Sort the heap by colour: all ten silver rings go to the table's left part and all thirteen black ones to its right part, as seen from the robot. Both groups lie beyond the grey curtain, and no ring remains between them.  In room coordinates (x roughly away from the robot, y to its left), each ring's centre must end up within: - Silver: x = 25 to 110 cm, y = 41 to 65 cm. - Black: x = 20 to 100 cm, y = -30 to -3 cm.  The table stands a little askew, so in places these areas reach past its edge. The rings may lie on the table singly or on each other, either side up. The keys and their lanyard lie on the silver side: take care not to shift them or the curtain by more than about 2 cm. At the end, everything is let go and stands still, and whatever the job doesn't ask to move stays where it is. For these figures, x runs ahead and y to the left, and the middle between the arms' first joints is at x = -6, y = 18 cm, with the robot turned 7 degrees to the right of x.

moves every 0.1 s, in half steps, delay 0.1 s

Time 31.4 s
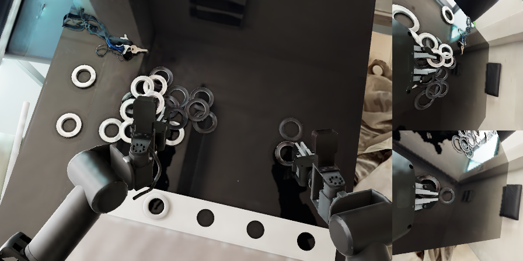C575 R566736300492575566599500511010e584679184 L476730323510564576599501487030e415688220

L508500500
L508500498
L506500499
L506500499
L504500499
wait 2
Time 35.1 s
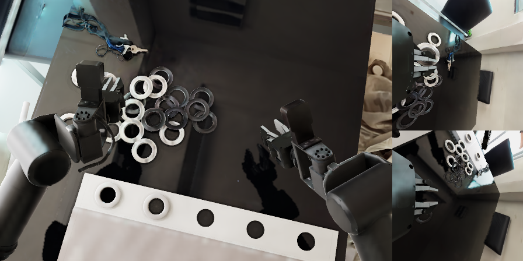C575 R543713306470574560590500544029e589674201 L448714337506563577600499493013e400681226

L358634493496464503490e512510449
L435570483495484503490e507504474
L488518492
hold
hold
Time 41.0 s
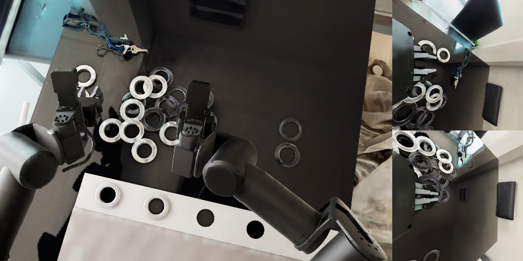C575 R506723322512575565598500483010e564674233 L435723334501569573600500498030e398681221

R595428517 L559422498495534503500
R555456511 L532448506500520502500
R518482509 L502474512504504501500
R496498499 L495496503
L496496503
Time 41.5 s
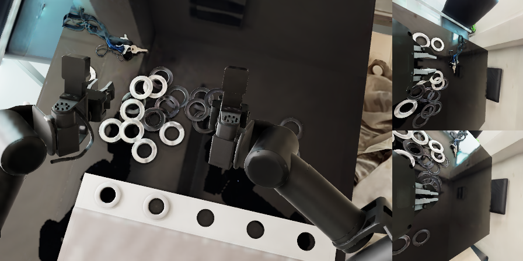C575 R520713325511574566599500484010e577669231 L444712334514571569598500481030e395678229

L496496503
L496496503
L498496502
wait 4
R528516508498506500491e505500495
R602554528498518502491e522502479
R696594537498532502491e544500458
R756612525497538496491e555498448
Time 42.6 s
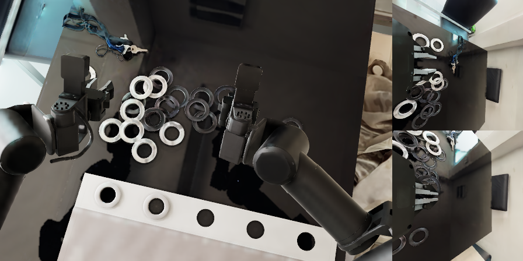C575 R532719329513574566597502478010e579669229 L444712334513571569598500481030e395678230

R750596503499534494491e549494451
R676562490499522496491e533496464
R578528490500510498491e513498485
R516506497
hold
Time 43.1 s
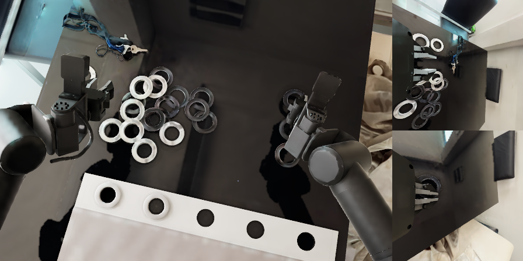C575 R574735331527574561591500459010e588668221 L444712334513571569598500481030e395678230

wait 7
L513512501500504500500e505502503
L546542505496510499500e519510514
L584574503494518499500e538518525
L614588499494526499500e551522530
L614580491492526500500e549518529
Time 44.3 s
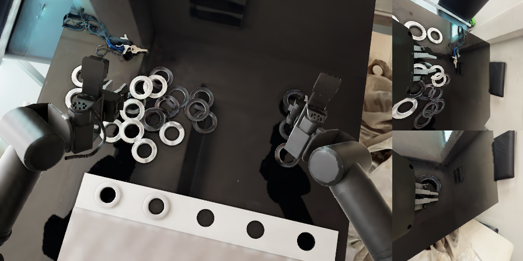C575 R574735330527574561591500459010e588668221 L455721335519572566596501471030e398679233

L582552489494518499500e537512521
L540520496498508498500e518506509
L514504499
L508500500
L508502498
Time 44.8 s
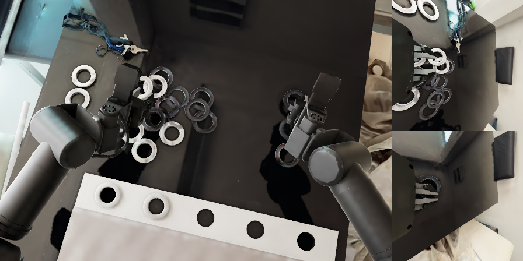C575 R574735330527574561591500459010e588668221 L467730334525574562592501461030e404681237

L508502498
L508502498
L504502499
hold
hold
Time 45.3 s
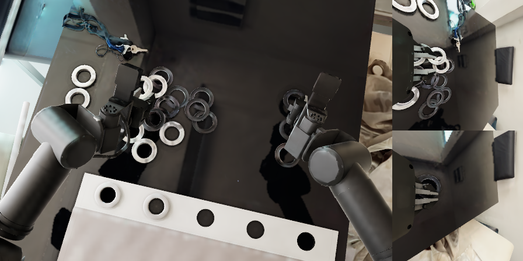C575 R574735330527574561591500459010e588668221 L468730334526574562592500461030e405682237

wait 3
R500508500 L507516523
R500514500 L514530548
R500514500 L513524544
R498510500 L509516525
R500508500 L507518515
R500506500500500500514 L504512507500500500470
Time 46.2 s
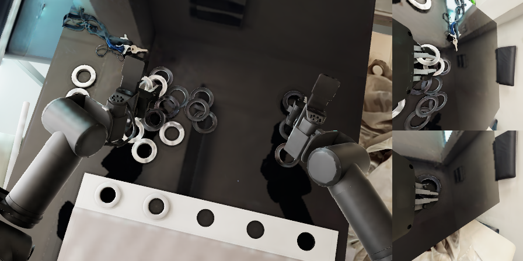C575 R574738330527574561591500459010e588669221 L470736342526574562592500461030e409682242

R498504500500500500509 L500502502500500500470
R498500502500500500506 L500498502502500500483
L500498502500500500488
L500500498500500500488
L500500500500500500488
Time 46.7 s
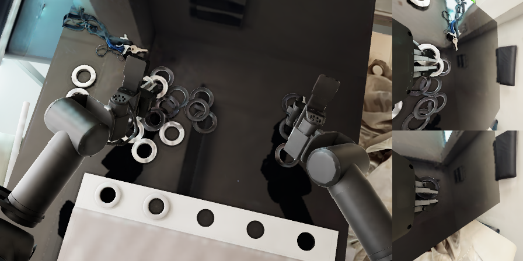C575 R574738330527574561591500459018e588669221 L471737342526574562592500461013e410682243

R498484500 L498484500
R500468500 L498468500
R480438502500492500512 L485438507502490500490
R460420502500482498512 L472420512502482500490
R430416506502472500508 L464420516502486500490
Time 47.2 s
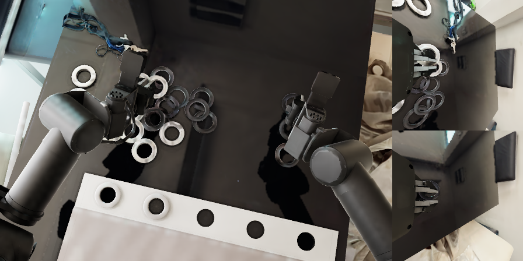C575 R570731329525575561593500463025e590667221 L469729342523575562594500465013e410681243

R415424503502466500500 L455428518502492500490
R406430501502464500500 L447428521
R406430501502466500500 L441428522
R447456501502480500500 L459454519
R484482503502494502500 L482480512
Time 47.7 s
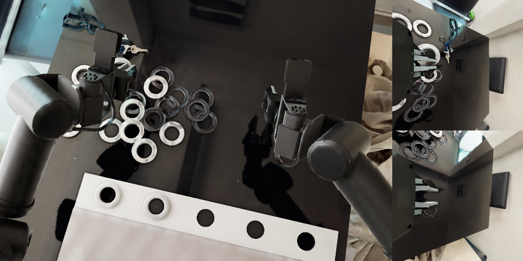C575 R549713330507575566600500490030e592662224 L459712345521574564595499470013e408680245

L494498501
L494498501
L494498501
L494498501
L494498501
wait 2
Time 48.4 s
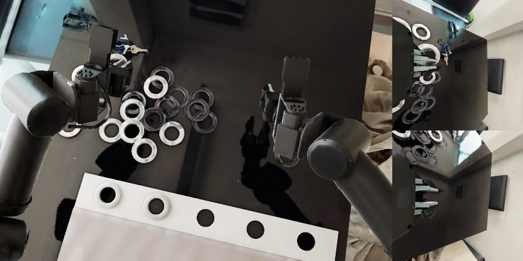C575 R548712330505574567600500492030e593662225 L457711346520574564596500470013e407679246

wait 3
L496514503e495498497
L485546507498498498490e486498491
L469588508e476496483
L456610505e471496477
L454604497498502502490e473496477
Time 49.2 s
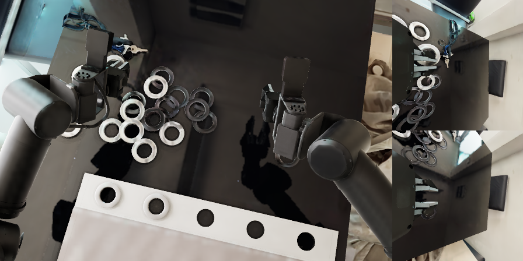C575 R548712330505574567600500492030e593662225 L453721349520573565596499471013e404678244

L467572490e482498483
L486536491e493500493
L497510496
L500504498
hold
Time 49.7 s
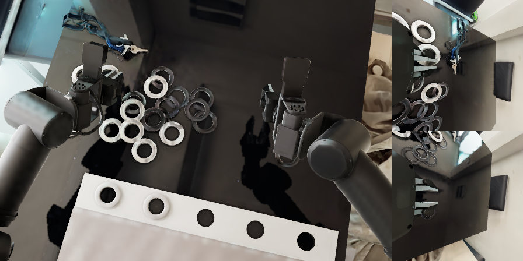C575 R548712330505574567600500492030e591662225 L448732348520574564596500471013e401678241

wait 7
R471518498500494500500e487508507
R396558489498478500500e455530518
R306598471496460501500e414550530
R254608447496450501500e392556531
R268588436500452498500e397546523
R342552449500466500500e429528513
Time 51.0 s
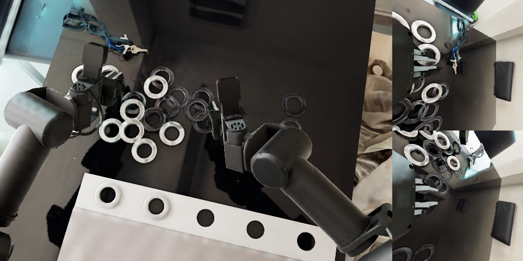C575 R504731322484574565597500525030e577670230 L448733348520574564596500470013e401678241

R436522477500486500500e470510504
R491506498
hold
hold
hold
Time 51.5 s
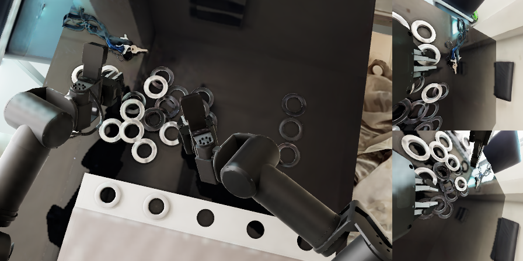C575 R496734319480574564595500531030e569673232 L448733348520574564596500470013e401678241

R494512528500500500494 L500512500
R487526554500500500494 L500522500
R489520545 L502522498
R494518522 L504514499
R497522513 L506510499
R499516506500500500476 L506504499500500500514
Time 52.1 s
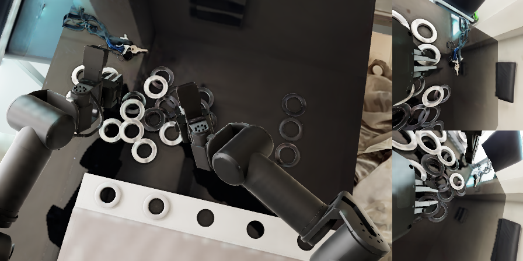C575 R494739327480574564595500530024e563672236 L447736348520574564596500471013e401678241

R500504502500500500476 L508502498500502500509
R500502498500500500487 L508500498500500498506
R500504498500500500491 L506498501
R500504498498500500491 L504498501
R499504496498500498491 L506500501
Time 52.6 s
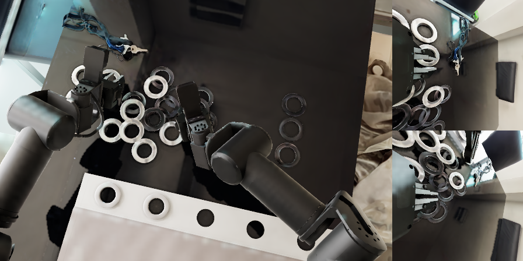C575 R494740328480574564595500530010e562672236 L447737348520574564595500470021e401678241

R501488496 L504484501
R502470498 L504466501
R518440490502510502491 L503436504502508500509
R534416479502518502491e548494486 L499418504502514500509
R552422457500522502491e559500469 L492416510504508501506
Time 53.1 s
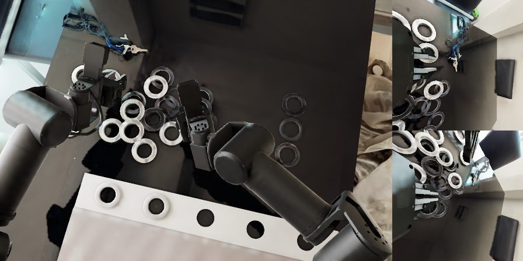C575 R496732325483575564597500525010e566672235 L449730347523575562594499467026e400677242

R567426449502524500491 L493422507
R569434441502514502491 L495428505
R567434437 L493426507
R544460466 L493452507
R513484493 L497480507
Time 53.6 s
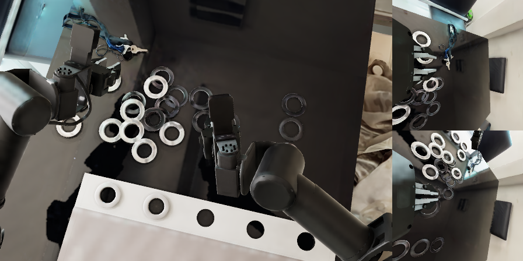C575 R512715312491574566599500513010e582671224 L448712348524574563594499465030e398674245

hold
hold
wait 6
R511510494498502500491e504502491
R544536477498506502491e524506458
R584566452499510504491e548504417
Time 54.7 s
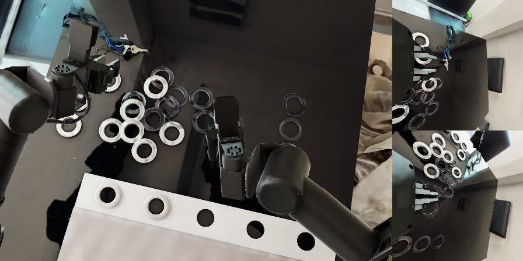C575 R515716310491574567599501512010e585670220 L448711348524574563594500465030e398674246

R613586424496510503491e562496387
R621586402496506501491e567480372
R614572391498500498491e564462374
R594552393499494496491e557450392
R567532409499492494491e543450420
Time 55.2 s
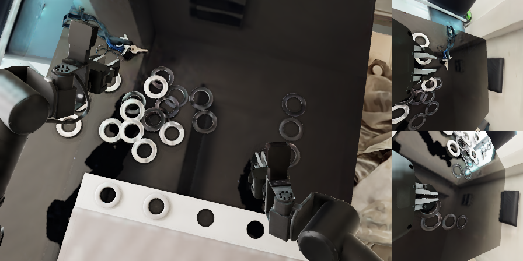C575 R542733290493574567600502509010e599666195 L448711348524574563594500465030e397674246

R535516442499494496491e525466454
R511506475e510486481
R501500496
hold
hold
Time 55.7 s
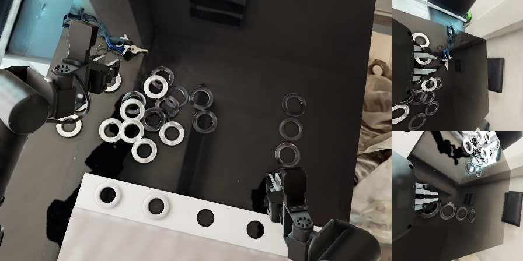C575 R549737280492574566599500512010e605660185 L448711348524574563594500465030e399675246

hold
L506508501500498500500e510506500
L527532503502488500500e535524493
L563560497502476498500e572548483
L594584481499472494500e604560470
L613586464497468495500e622560458
L618576449495466497500e628548455
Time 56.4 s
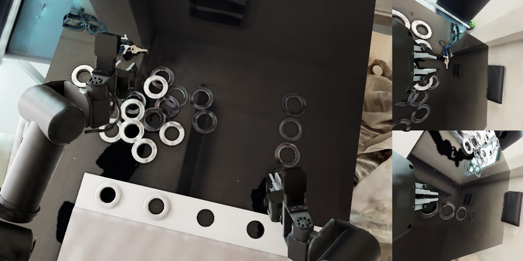C575 R549736280492574566599500512010e605660185 L459722348510572569599502484030e412682242

L617558443495470495500e619534455
L597540445493476495500e598520461
L565522460493484497500e564510474
L531510481498494498500e528504488
L511506494
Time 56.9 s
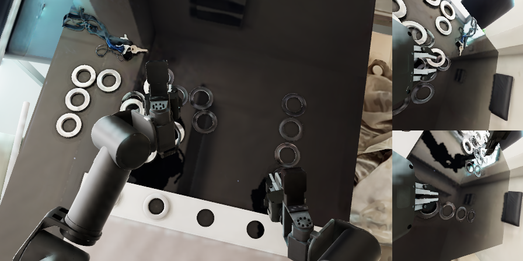C575 R549736280492574566599500512010e605660185 L480732338496574567600501506030e435689234

L505504497
L507504496
L507504496
L507504496
L505502497
hold
